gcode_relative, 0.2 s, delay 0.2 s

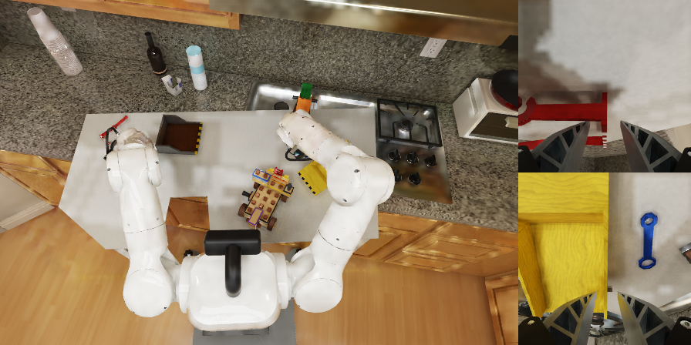R 502 -325 145, 27 -49 -83, 86 50 -1, 23. L 575 511 51, 41 58 -70, -76 64 9, 30. Camera -117 -39 1085, 48 -3 -88, -3 -100 2

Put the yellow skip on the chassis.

T1 G91 G1 X0.0 Y0.0 Z0.0 A0.0 B0.0 C0.0 S23.8
T2 G91 G1 X1.4 Y1.9 Z-2.3 A0.0 B0.0 C0.0 S28.5
